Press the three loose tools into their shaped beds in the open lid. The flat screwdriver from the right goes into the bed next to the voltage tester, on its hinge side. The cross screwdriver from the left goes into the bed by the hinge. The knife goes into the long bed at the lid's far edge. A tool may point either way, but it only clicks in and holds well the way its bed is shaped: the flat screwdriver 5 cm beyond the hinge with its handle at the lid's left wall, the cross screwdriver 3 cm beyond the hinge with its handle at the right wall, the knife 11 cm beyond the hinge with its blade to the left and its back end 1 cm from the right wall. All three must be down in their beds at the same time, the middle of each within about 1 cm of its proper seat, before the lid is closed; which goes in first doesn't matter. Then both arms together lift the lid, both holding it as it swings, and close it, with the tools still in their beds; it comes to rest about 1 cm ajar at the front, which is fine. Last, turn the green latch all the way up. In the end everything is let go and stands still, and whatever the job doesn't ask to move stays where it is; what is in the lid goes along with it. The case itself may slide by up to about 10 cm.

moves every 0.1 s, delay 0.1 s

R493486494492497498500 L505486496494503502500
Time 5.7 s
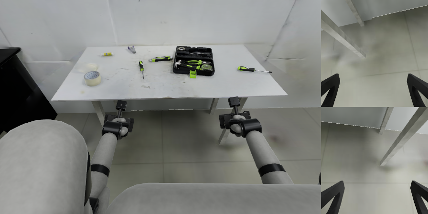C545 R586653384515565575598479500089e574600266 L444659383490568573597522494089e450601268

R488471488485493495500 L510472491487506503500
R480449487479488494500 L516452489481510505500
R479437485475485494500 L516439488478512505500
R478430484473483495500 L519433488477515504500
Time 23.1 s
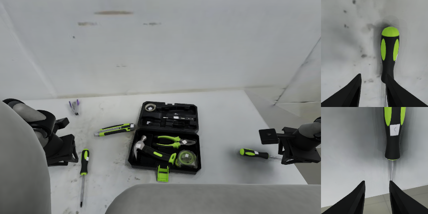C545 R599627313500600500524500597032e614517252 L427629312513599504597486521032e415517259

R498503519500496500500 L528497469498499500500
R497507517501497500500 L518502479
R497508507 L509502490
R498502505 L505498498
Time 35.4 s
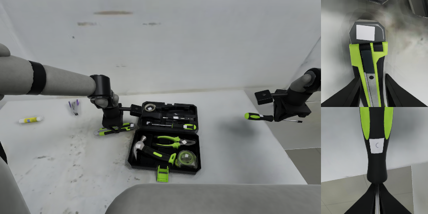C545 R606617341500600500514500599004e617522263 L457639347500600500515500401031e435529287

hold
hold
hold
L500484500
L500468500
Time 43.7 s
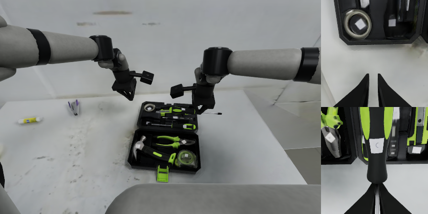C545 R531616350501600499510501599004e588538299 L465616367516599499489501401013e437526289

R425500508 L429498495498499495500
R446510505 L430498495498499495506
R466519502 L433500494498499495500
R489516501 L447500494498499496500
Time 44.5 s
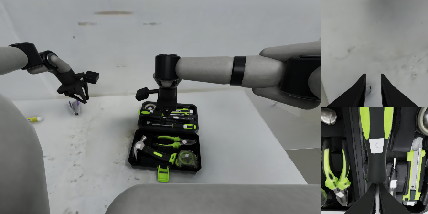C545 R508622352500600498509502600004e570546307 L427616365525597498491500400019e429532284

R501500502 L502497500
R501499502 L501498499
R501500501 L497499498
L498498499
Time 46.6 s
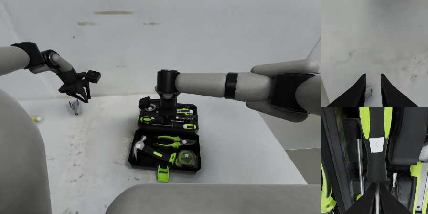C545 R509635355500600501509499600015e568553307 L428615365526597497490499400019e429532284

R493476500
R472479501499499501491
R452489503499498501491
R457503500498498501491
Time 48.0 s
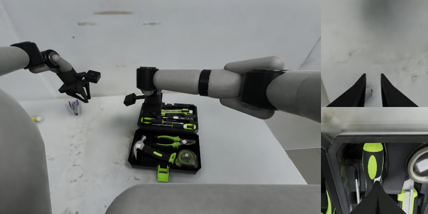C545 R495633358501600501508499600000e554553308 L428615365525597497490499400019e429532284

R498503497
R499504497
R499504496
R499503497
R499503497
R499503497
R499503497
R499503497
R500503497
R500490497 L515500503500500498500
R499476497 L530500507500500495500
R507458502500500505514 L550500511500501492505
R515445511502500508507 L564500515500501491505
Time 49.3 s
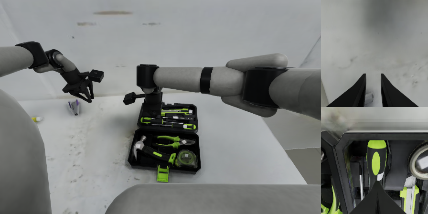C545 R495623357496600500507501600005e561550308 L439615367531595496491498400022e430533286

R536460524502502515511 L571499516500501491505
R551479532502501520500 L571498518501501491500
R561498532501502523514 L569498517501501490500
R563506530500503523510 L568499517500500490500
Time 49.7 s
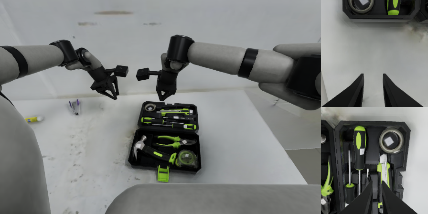C545 R513614370467594503508499600018e581549304 L466615373542591495490499401025e436536292

R555505528501502523514 L570498517500500490505
R550504527501501522509 L571501516500500490505e519520518
R534514515499500515507 L568504515500500490500e520523518
R521524506498501507500 L564507513500500491500
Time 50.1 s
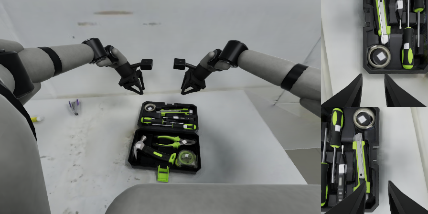C545 R530617380445583507510499599030e594556298 L492614380554584494490500401029e443542299

R503516498498499503500 L545516508500500494500
R496502499 L527521506500500497500
R497495501 L508516504
R499494502 L501508502
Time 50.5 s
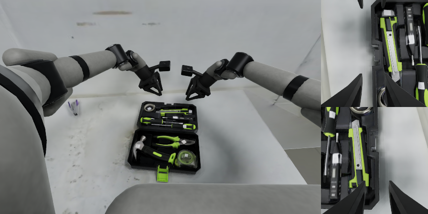C545 R530621378443582504509502600031e595559297 L502620381556582492490498401029e449547302

R499495502 L502500502
R499495502 L501498503
R499495502 L501498503
R499497501 L500499503
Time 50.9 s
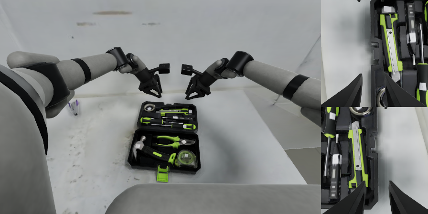C545 R530620379443582504509501600031e595559297 L502621381557582493490498401029e449548302

L501499502
hold
hold
hold
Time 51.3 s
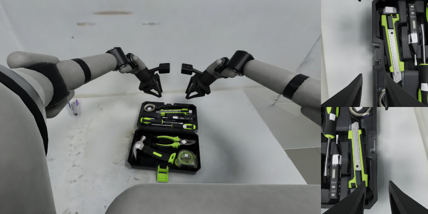C545 R529620379443582504509501600031e594560297 L502620381557582494490500401029e450549302

R499512499 L499512500
R499525498 L498525500
R499532498 L498533498499499500500
R501537497 L501536494
R500530498500500500495 L502529496
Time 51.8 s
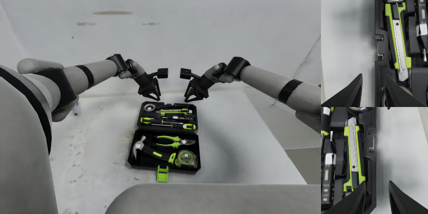C545 R529630379443582504508500600030e592563297 L500631381556582494491500400029e452553303

R499524498500500500495 L502523499
R500514499500501500471 L503513499500500499471
R501508500500501500474 L503506498500500499471
R502504500500501500488 L501503498500500500483
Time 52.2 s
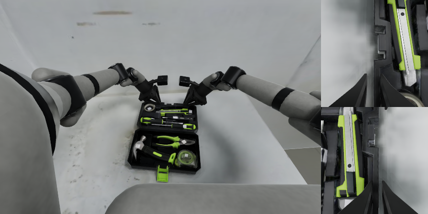C545 R529634379443582505508500600008e591566297 L501635382557582495491500400008e453556304

R501503499500500500493 L501502499500500500493
R501503499500500500493 L502501499500500500493
R501503499500500500493 L502502499500500500493
R501496499505500500493 L501494499505500499492
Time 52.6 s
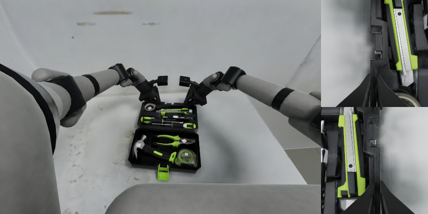C545 R529634379443582506508499600008e593565296 L501635382557582496491502400008e451555302

R500489499510500499493 L500487500510499499492
R500479499516500499493 L501479498515500499492
R501474497519501498493 L499474496518500499492
R501469494523501498493 L499470493522500498492
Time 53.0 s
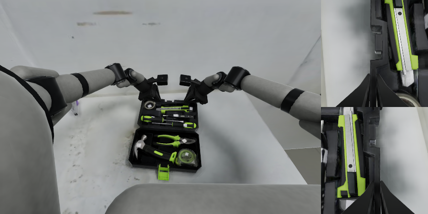C545 R529627379444580521508479598008e599563292 L501628382558580512492521403008e443551298

R501466491525500498493 L498467490524500498492
R500466487527500498493 L497466486526501498492
R500466484527500497493 L497465483527501498492e471483472
R499468480527501497493 L497468480526501498492e474486472
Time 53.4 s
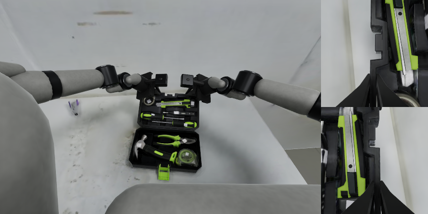C545 R529613374446568549507445583008e608559284 L500614377561568540493555417008e432543288

R500471479526501498493e518494478 L497472477525500498492
R500475478524500498493e515497480 L498477477523500498492
R499480477521500498493 L498480478521500499492
R500486481517501499493 L498485481516500499492
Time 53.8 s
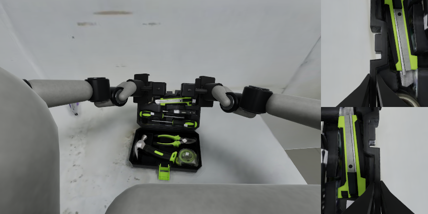C545 R528603366448549570505420560008e614556276 L500604369563549561495580440008e425538280

R500487484514501499493 L499489483513501499492
R500493491508501500493 L499495490507501500492
R500497497 L501499496
hold
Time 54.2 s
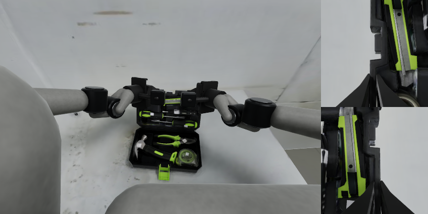C545 R528600362448541575504414550008e616555274 L499601365563541566496587450008e423537276

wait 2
R501499499500501500514
R501499500500500500513
R500498500500500500511
hold
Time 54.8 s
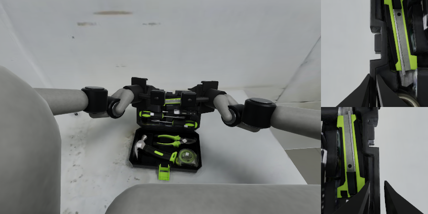C545 R528600362449540576505413550019e616554273 L499601365563541566496587450008e423537276

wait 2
R508494488
R516488476
R523493479482499505508
R526500488464498509508
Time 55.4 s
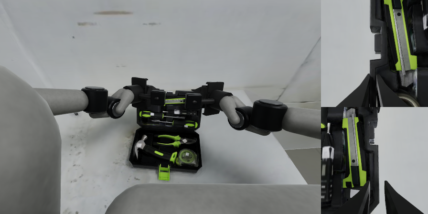C545 R531599354446547570508420560022e619548269 L500601365563541566496587450008e423537276

R527498504456499510515
R525505509451501510511
R521508512449502509515e489497524
R515505510448501508510
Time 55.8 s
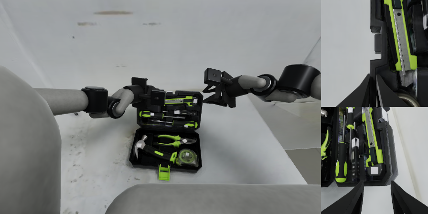C545 R542602355437573526515478596040e618541272 L500601365563541566496587450008e423537276

R513501511449502506515
R511499512449502504511
R490505508464501503509
R472508507481500502500
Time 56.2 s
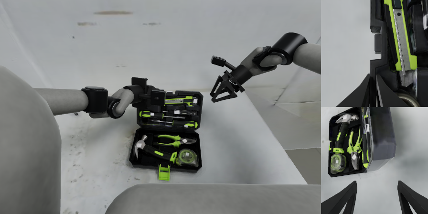C545 R549605359434572479520544588056e609544286 L500601365563541566496587450008e423537276

R463508501492498502500
R470510501497499500500
R486508500499500499465
R497505501500501499465
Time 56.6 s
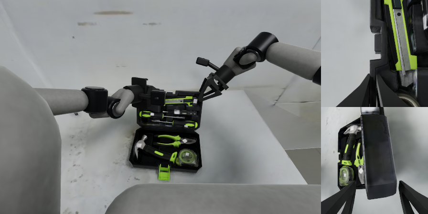C545 R536607359433570473517549586040e601548294 L500601365564541565495587450008e423537276

R502503500499501500478
R500501499499500501488
R500500500499500501488
R500499500499500500488
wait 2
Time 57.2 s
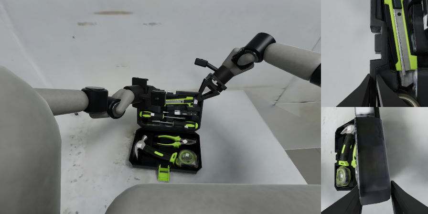C545 R536607359434570473517549585035e601548294 L500601364564541565495587450008e423537276

R501501499
hold
hold
L500499500500500500514
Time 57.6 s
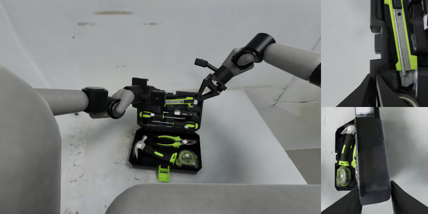C545 R536608359433570473517549585035e600548294 L500601364564541565495587450008e423537276

L500500500500500500512
L500499500500500500511
L500500500
hold
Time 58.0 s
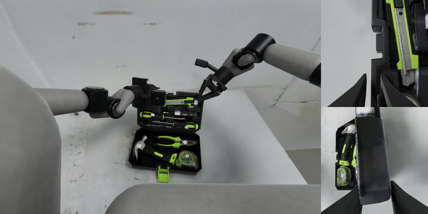C545 R537608359433569472517550585035e600548294 L500601364564541565495587450018e422535274

hold
L490494489
L480487479
L466488480483499500507
L458490488466498499507
L458491498455498500512
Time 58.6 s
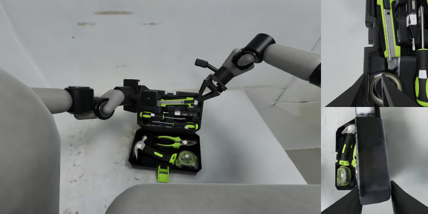C545 R537608359433569472517550585035e600548294 L488599357564560548496565424026e421529270

L460495505451497501509
L472504510448497499516
L485509514447498497512e516525547
L493512516447499497518e529535561
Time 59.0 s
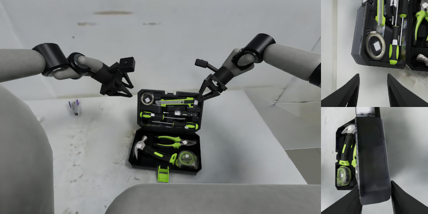C545 R537608359433569472517550585035e600548294 L473598363561579499502498400045e427530279

L496517514446499498513
L513522505461500500511
L533519501476502499505
L539514497489503499500
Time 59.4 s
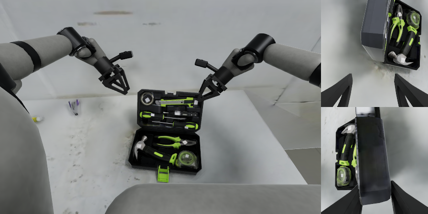C545 R537608359433569472517550585035e600548294 L475605365561571465503453412057e437538294

L532511497497501499500
L515507497500500500465
L504504499500500500465
L500502500500500500477
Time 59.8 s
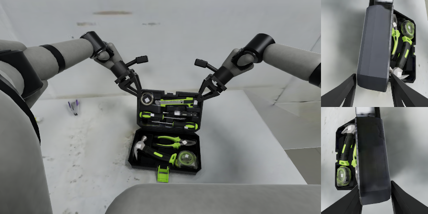C545 R536608359433569472517550585035e601548294 L483608364561570462502451413036e441540298

L500501499500500500487
L500501499500500500487
L501501499500500500487
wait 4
R500497495505500500506 L500497494505500499506
R500494490511500499500 L499494490510500499500
R500491485517501499500 L498491484516500499500
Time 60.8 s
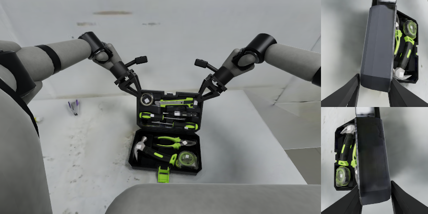C545 R536607357434572477518544588035e604547290 L483606362562572467503457410036e437538293

R500490481519500499500 L496490481519500499500
R499490476523500498500 L496490477523500498500
R499491473525500498500 L494491474526500498500
R497493468528485499514 L496494468528514497514
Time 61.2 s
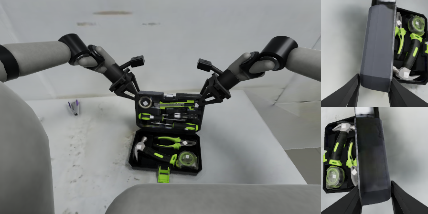C545 R535601347436577504516508598037e615541277 L482602352564576492498492400038e424531277

R494495464530471499500 L498497463530528498500
R492501459529464498500 L501501462530534498500
R491509454527464497495 L500504462530535498495
R493514457525466497504 L499511462528533498504
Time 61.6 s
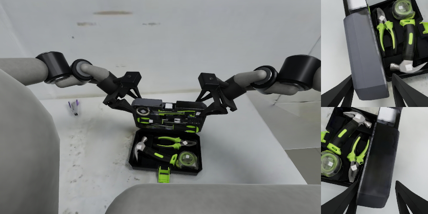C545 R532601333436577507469466589048e621537266 L483602337564577495453534418048e419528267

R492516461525469498505 L501516461525531498500
R491521461522471498509 L501521464522528498510
R491523463519473499506 L502523467520526498507
R491524468516477500507 L501524472518522498507
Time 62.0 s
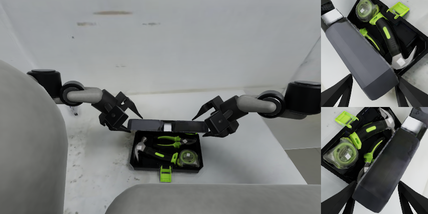C545 R531608321437577507440446560059e622537262 L483609324563577495431553451058e417529264

R492523472515479501500e498506501 L500524476516520498500
R492523475513481500500e497506503 L499525480514518498500
R493522479512482500500 L500523485513516498500
R494520486511485500500 L500520491511513498500
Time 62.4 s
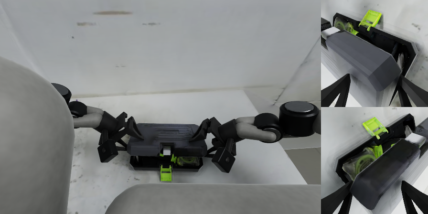C545 R530619313437577508427438528065e622541262 L483620315564577494423563485062e416534263

R494519486508487501500 L499521491509511499500
R494518487505489501500 L499519494507509500500
R494515490504491501500 L499517496506508500500
R494507493502494501500 L500510499504505500500
